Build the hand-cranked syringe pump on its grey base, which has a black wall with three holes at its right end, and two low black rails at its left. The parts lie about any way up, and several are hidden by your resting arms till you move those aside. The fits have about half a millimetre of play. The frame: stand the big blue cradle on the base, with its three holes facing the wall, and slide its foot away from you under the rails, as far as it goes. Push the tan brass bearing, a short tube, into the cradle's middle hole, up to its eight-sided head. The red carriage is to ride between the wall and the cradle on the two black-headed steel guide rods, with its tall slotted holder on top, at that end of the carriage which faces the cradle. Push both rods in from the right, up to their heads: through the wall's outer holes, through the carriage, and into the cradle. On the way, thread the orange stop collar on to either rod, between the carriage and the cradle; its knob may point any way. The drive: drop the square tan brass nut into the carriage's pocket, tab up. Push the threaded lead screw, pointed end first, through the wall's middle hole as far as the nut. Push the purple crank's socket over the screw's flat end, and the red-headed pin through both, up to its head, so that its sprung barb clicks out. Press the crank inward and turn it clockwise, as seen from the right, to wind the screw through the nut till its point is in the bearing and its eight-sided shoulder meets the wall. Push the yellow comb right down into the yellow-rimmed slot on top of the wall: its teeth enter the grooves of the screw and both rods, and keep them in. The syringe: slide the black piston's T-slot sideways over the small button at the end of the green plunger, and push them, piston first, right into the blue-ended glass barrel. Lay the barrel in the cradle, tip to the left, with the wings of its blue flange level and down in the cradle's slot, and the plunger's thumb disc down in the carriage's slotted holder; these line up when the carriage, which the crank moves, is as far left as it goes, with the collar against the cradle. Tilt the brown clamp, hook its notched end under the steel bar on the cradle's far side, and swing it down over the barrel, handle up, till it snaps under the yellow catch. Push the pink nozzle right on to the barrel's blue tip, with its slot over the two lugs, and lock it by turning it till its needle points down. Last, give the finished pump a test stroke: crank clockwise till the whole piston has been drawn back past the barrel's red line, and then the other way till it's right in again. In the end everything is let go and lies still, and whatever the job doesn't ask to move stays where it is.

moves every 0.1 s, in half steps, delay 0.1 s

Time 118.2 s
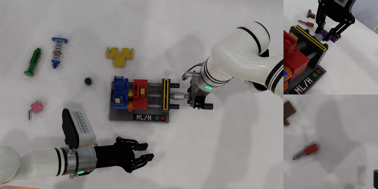C575 R534718304488599500495499400022e574615265 L507718270584553513540455420026e414648219

R490500499
R492500501500502500506
R488500501
R490500499
R490500499
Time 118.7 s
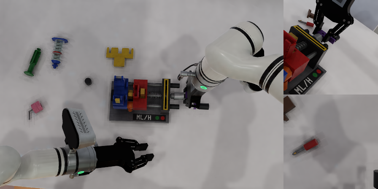C575 R531718304488599500494499400022e572615266 L507718270584553513540455420026e414648219

R488500501
R490500501
R500500500
hold
hold
